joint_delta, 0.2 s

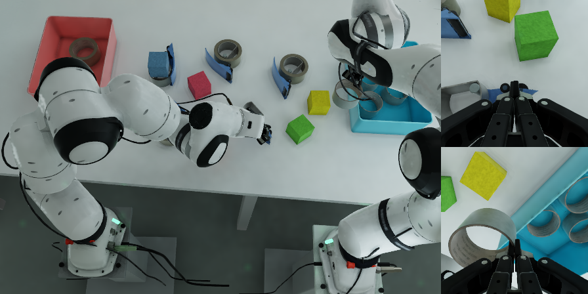R joints 24 -9 -16 -128 -13 109 -28, 449 -380 175, -17 -19 -97, 69 -73 2, 4. L joints -44 11 -23 -144 -22 197 23, 324 -117 73, 33 -57 -75, -87 -50 -1, 0. Camera -246 -4 1195, 40 2 -92, 8 -100 1

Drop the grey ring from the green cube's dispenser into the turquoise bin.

R483474475481487511425496 L500505500500501494501501
